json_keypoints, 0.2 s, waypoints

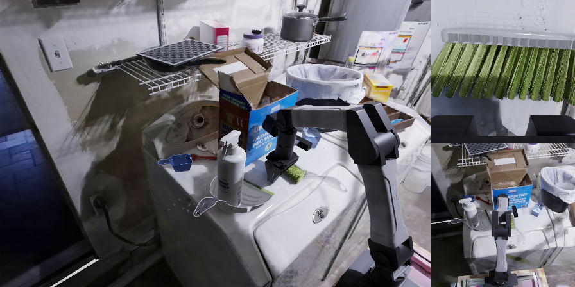R 401 -16 12, 1 -2 -100, -100 -4 -1, 17. Camera 17 535 610, 65 -50 -57, -61 -79 1
{"arm": {"points": [399.3, -13.4, 132.3, 419.2, -15.4, 12.6, 382.1, -16.9, 12.2]}}

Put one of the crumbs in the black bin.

{"arm": {"points": [399.8, -15.5, 123.5, 419.7, -17.7, 3.7, 381.9, -18.9, 3.4]}}
